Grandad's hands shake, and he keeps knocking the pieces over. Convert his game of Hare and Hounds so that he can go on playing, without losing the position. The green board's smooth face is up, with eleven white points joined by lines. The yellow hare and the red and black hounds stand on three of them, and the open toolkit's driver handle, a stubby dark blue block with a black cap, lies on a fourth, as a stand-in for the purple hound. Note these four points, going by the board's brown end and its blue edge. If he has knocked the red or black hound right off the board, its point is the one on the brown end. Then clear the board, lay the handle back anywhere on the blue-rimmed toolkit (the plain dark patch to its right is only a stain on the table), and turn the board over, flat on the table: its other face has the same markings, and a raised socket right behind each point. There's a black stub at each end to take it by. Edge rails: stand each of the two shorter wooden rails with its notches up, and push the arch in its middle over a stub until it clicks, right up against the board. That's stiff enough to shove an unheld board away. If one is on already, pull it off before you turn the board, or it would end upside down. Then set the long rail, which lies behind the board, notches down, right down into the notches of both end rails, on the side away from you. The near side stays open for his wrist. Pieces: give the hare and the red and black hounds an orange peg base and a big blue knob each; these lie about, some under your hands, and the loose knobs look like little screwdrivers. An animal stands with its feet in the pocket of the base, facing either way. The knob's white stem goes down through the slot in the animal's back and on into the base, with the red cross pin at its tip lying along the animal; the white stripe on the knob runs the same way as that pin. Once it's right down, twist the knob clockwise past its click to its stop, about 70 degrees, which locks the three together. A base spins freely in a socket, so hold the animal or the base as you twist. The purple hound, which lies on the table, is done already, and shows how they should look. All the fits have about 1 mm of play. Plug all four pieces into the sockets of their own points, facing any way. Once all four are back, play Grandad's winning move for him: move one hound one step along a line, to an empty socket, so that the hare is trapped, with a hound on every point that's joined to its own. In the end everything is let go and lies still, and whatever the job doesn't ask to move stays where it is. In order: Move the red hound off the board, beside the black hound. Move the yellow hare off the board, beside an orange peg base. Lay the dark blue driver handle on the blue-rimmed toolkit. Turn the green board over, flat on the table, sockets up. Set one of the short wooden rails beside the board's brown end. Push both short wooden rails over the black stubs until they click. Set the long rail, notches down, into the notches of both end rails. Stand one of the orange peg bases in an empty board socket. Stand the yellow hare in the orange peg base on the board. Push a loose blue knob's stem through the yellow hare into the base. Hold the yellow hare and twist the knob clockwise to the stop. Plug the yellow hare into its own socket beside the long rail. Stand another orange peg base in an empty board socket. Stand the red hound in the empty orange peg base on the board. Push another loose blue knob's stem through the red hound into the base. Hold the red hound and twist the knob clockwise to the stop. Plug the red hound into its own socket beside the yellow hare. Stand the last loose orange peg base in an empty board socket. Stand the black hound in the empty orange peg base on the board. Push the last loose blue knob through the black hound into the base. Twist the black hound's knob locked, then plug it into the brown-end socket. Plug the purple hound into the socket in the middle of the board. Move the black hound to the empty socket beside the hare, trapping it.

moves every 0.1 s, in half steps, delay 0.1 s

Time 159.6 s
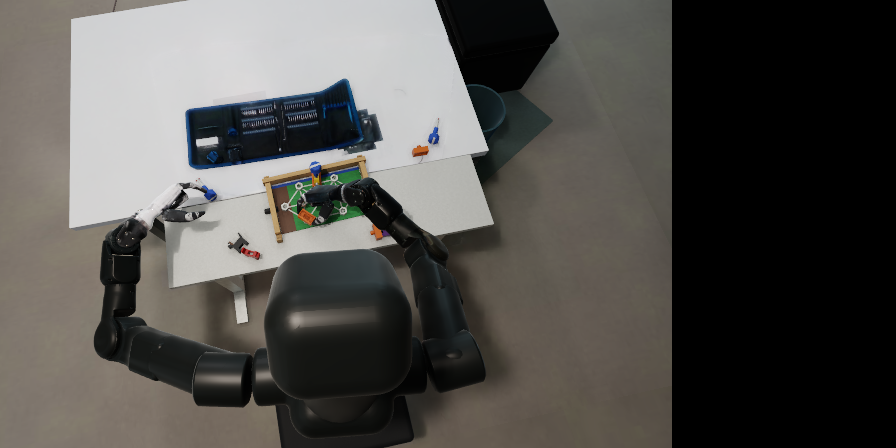C571 R480780353452564439421500562045e558747316 L411751353586550508497489599051e381733265

R498506496
R498502496
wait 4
R500506498
R500512498
R500510498500500500528
R500504498500500500528
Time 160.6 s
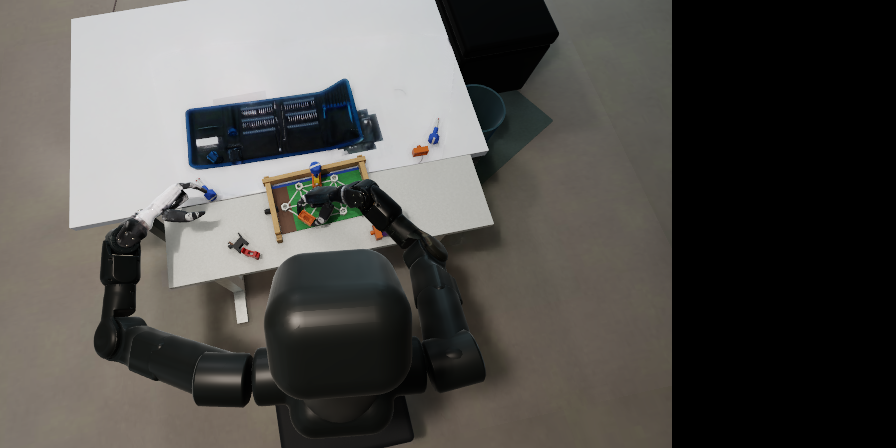C571 R479782353452564440422500562045e557747315 L411751353586550508497489599051e381733265

R500502498500498500519
R500500500500500500506
hold
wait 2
R506490504
R510480505
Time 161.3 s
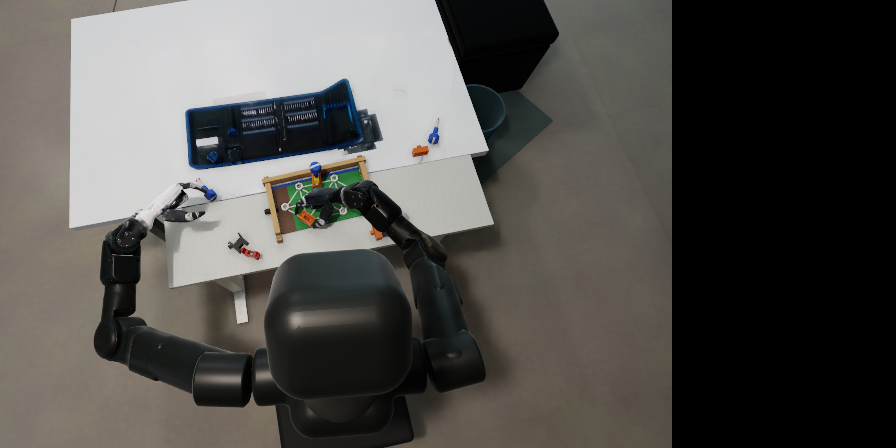C571 R479783352452563439421500562063e558747315 L411751353586550508497489599051e381733265

R511466511
R515456519
R509466519
R505482512
R502494504
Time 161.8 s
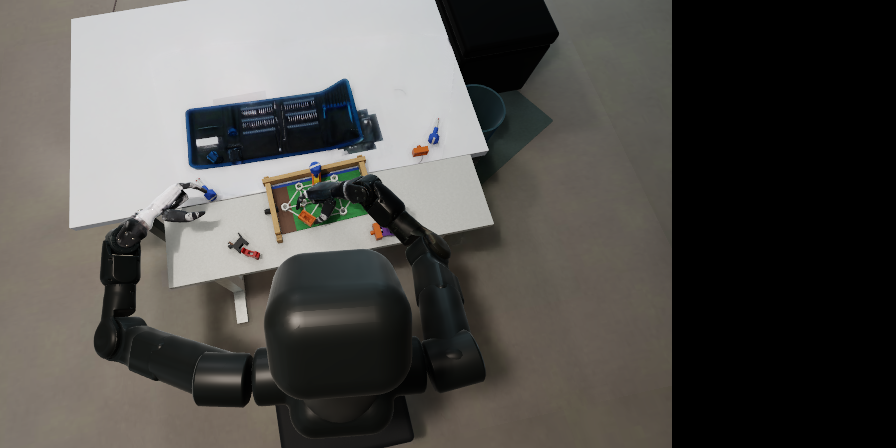C571 R481777354452564439421500562063e559746317 L411751353586550508497489599051e381733265

hold
hold
R502496500
hold
hold
hold
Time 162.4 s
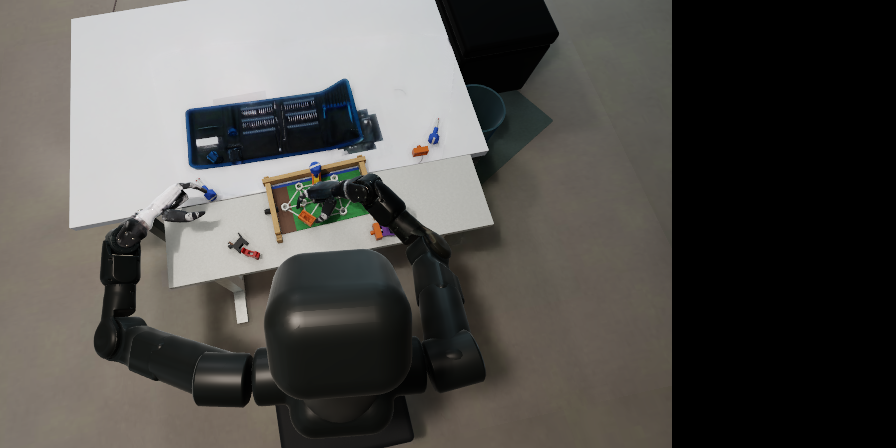C571 R481777354452563439421500562063e560745317 L411751353586550508497489599051e381733264

hold
R506486504 L504488496503500508500
R513472511 L511476493509498519500
R535462516504504502500 L521486485516498535500
R555458520506510502500 L524502478519498545500
R591458522506516500500 L530514470517498547500
R615458520506520500500 L532518470517498549500
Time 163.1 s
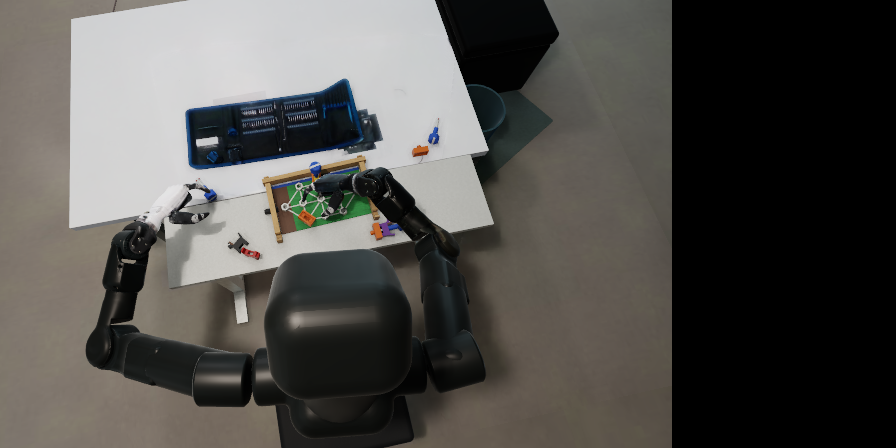C571 R488768357449564442423498564063e566743318 L415749352570569518498477597051e379731260

R631462519506524500500e618482472 L534522468515498549491
R637468518508524501500e621478464 L536522468515498547491
R645472522510526499500 L538522469513498547494
R643472520508528501500 L540524471511498547500e546582501
R641474516508526501500 L544524471509498547495e570614503
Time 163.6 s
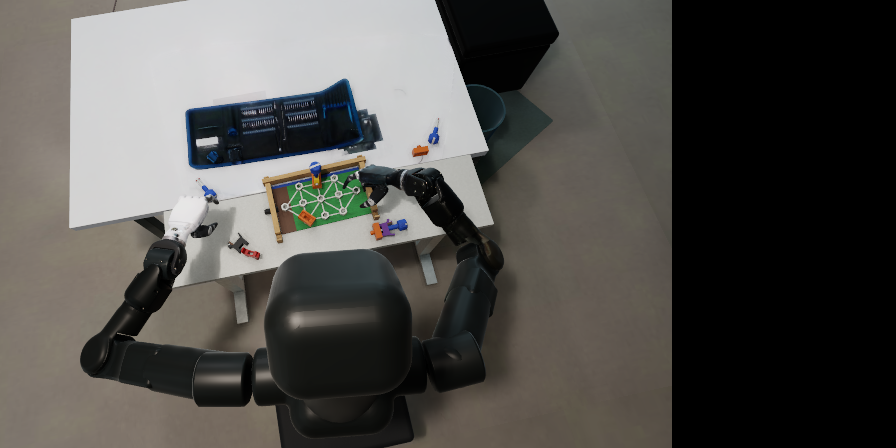C571 R517757361439566456436492576063e591739311 L419754346528590532508465593047e379732255

R642476512510526501500 L556528472511498539500
R642480512510526501500 L556528470509500539495
R644482512508526501500 L552530468507500543500e564570508
R644486510506526500500 L550530469505500544500e576576505
R644488510506528500500 L556538468501500544500
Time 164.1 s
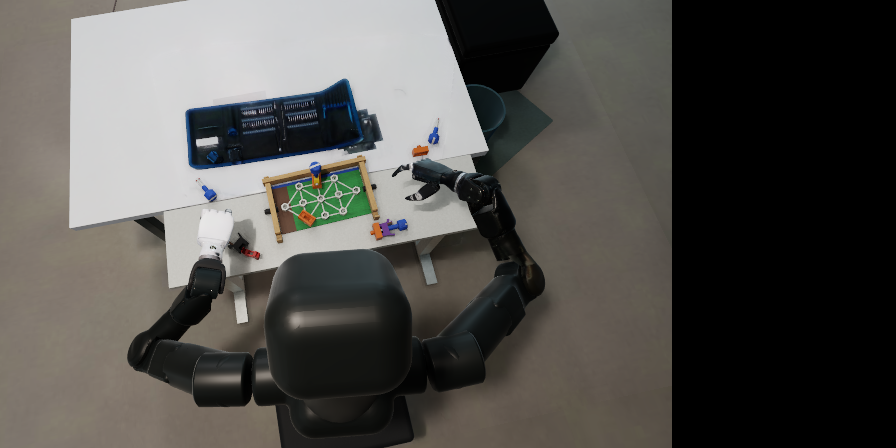C571 R549749364429566475453484587063e610734297 L426759340484590541519462590040e394752257

R634496509506526500500 L552540468501500544500
R624502507506522500500 L552540468499502546500e594570474
R588524504504516500500 L549542465497502548500e599566459
R558540502502512500500 L549548461495500544500
R526532498 L547552461491504545500
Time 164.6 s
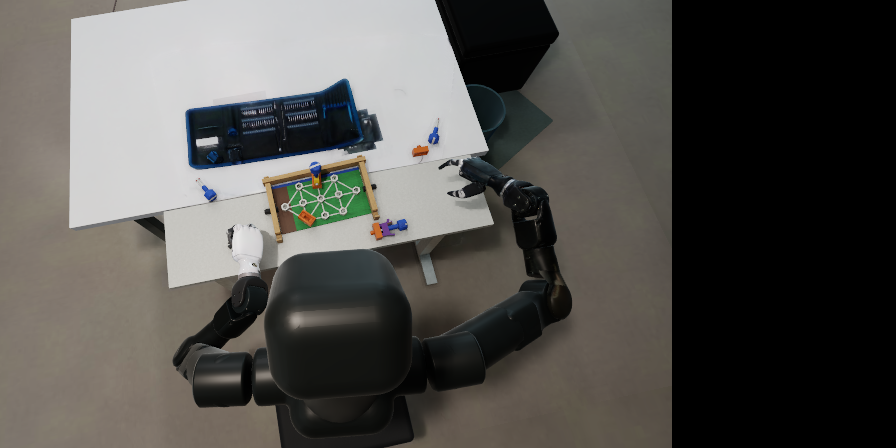C571 R576748367425566491469477592063e619730286 L435765332444571543532471590040e414768253

R510518497 L543550465491506547500e566530444
R502508500 L530554472491508539500e548520441
R500506500 L522566473490506529500
R500504500 L507542482493504518500
R500504500 L505520492496504506500
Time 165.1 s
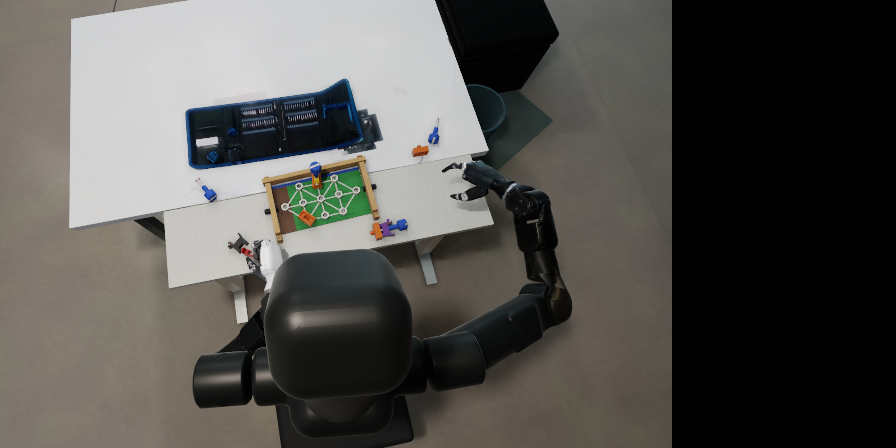C571 R578751367425566492471478593063e619731285 L441778326423550541542491590040e425773243

R500504500 L504504498
hold
hold
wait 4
L490516503500498500500
L479532507
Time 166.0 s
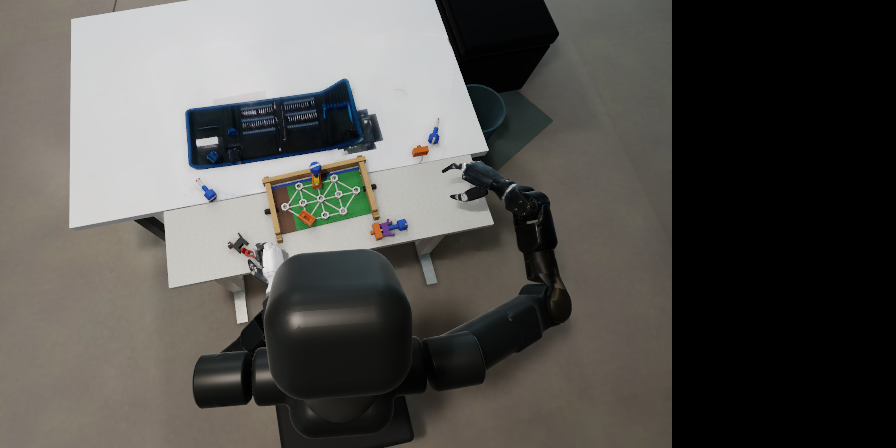C571 R578752367425566492471478593063e619732285 L442778326424550542544490589040e424773242

L480532505
L482524501
L492512501498498500490
L496506502498498500490
L498502504498498500470
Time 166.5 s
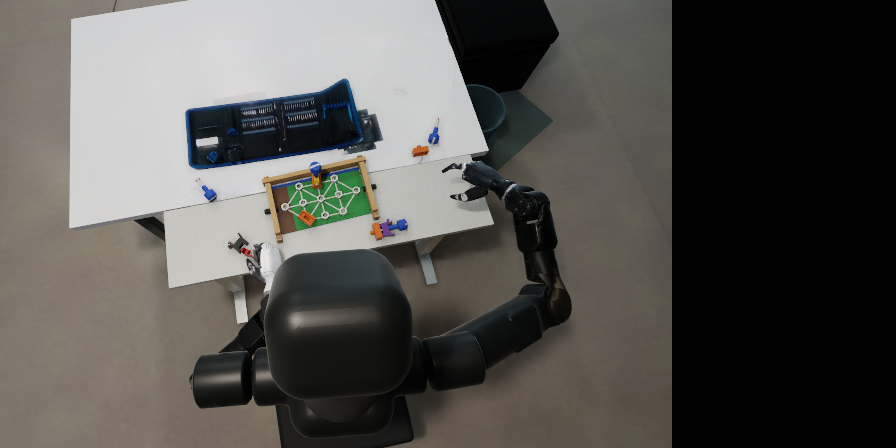C571 R578752367425566492471478593063e619732285 L439783327424549542543490590031e423772241

L498502504498498500474
L498502502500498500490
L498502502500498500490
L498504500498498500490
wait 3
L502486500
L504470502
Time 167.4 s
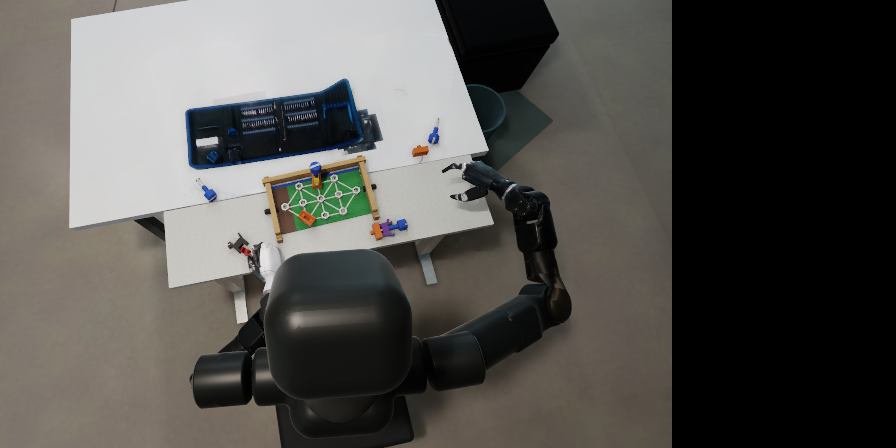C571 R578752367425566492471478593063e619732285 L438783327423549541543491590014e423772242

L517454511502504498490
L531446520504508498490
L555444538504514498490
L575444551504518498490
L592446565504520498490
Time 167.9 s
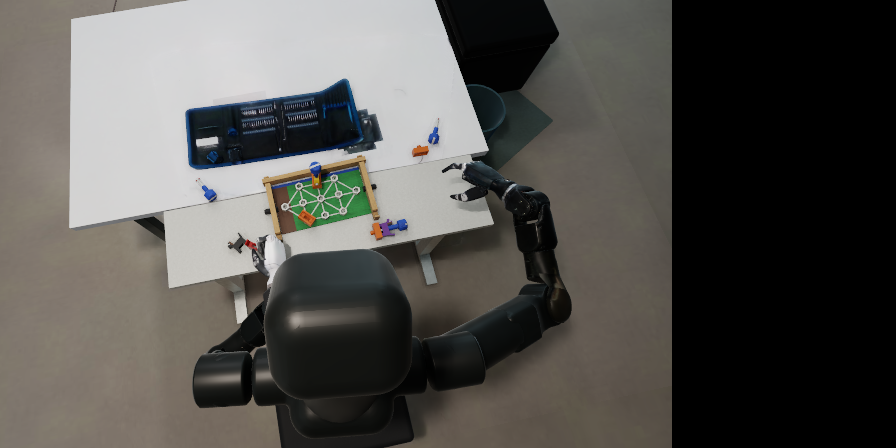C571 R578752367425566492471478593063e619732285 L445774331425549545548493588014e426773250

L599452571504522498490
L605458573506524498490
L605464573506524498490e539480603
L598480567504522498490e528476594
L584484562506518500490
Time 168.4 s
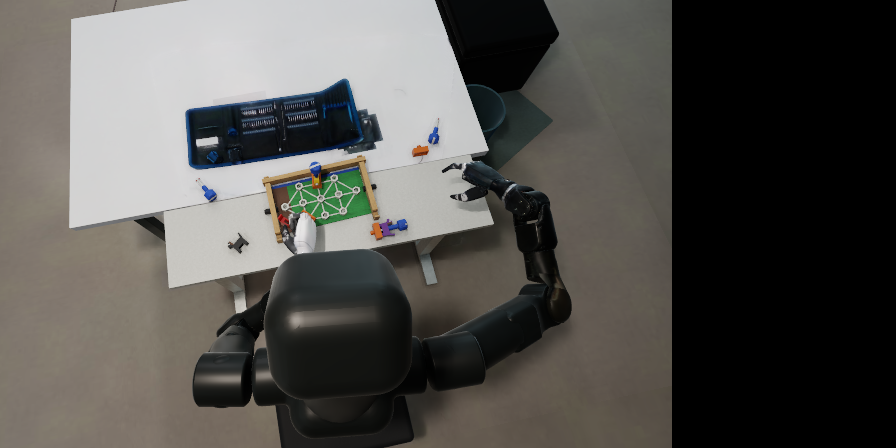C571 R578752367425566492471478593063e619732285 L471767349436550559564492576014e437772270

L557508542504512500490
L537528523504508500490
L514524507e491496507
L504512500e489494507
hold
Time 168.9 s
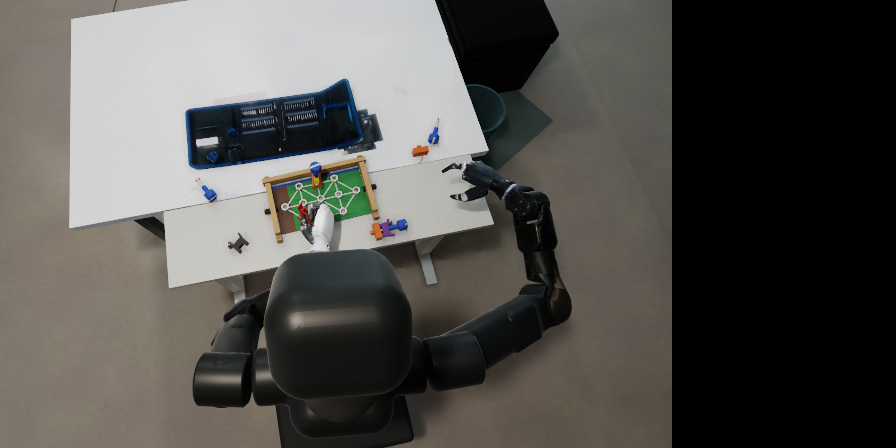C571 R578752367425566492471478593063e619732285 L480771355440549563569491572014e441770278

L498496500
L498496500
hold
hold
hold
